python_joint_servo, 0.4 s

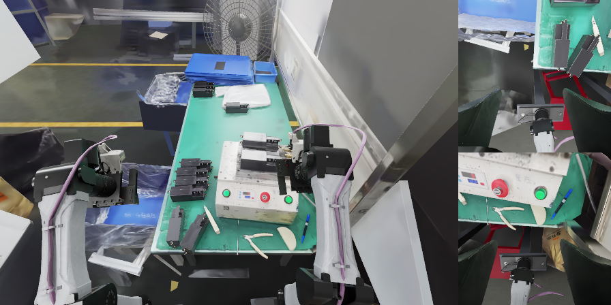R joints -10 86 110 -88 -5 -9, 274 -268 309, 46 1 -89, 0 -100 -1, 87. L joints 11 85 110 -87 6 9, 274 272 311, 48 -1 -88, 1 -100 2, 87. Camera -70 -49 863, 69 -3 -73, -6 -100 -2
right.servo_j([-0.182, 1.495, 1.928, -1.533, -0.094, -0.156])
right.gripper.move(0.087)
left.servo_j([0.196, 1.484, 1.921, -1.521, 0.104, 0.156])
left.gripper.move(0.087)

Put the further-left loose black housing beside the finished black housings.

left.servo_j([0.085, 1.426, 1.694, -1.379, 0.046, 0.062])
left.gripper.move(0.082)
